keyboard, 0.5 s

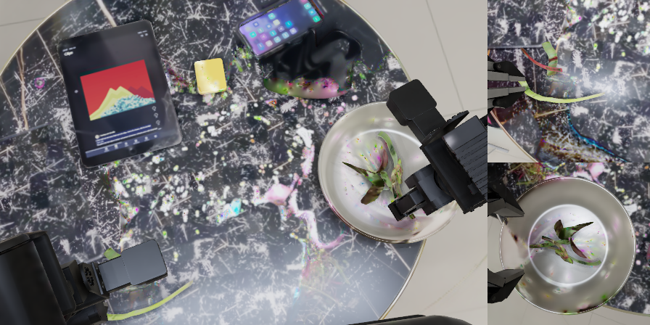R 261 796 183, 0 100 0, 87 0 49, 73. L -215 825 35, 0 100 0, 38 0 -92, 8. Camera 892, 0 96 29, 100 0 0

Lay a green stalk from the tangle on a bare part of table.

R> x1 L> d34 f6 s7 e4 z15
